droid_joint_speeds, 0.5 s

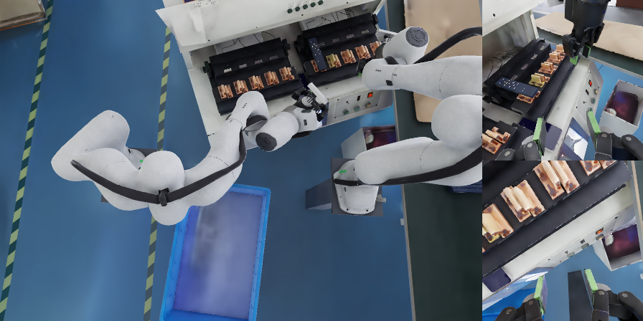R joints 18 -14 -22 -162 -9 159 11, 406 -487 123, 17 2 -99, -9 -100 -4, 53. L joints 50 -62 -117 -111 -20 191 -44, 262 -273 203, 67 -60 -43, -67 -74 0, 56. Camera -217 3 1258, 20 0 -98, 5 -100 1

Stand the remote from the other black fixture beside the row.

[0.44, 0.42, 0.18, 0.38, 0.34, 0.08, -0.39, 0.41, 0.00, 0.00, 0.00, 0.00, 0.00, 0.00, 0.00, 0.36]
